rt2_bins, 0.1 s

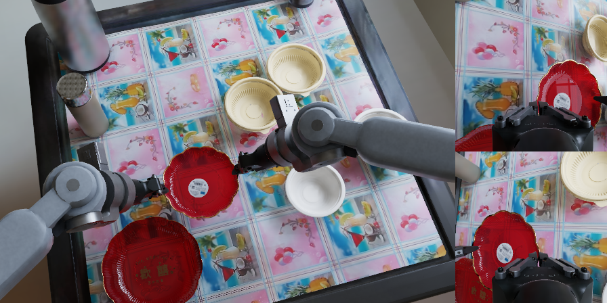R 429 -78 90, 18 43 -88, 7 -90 -43, 4. L 425 80 91, 21 -41 -89, 0 -91 42, 4. Camera 98 24 1038, 37 -9 -92, -25 -97 0

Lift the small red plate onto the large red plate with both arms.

0 120 136 128 128 128 128 255 120 136 128 128 128 128 255
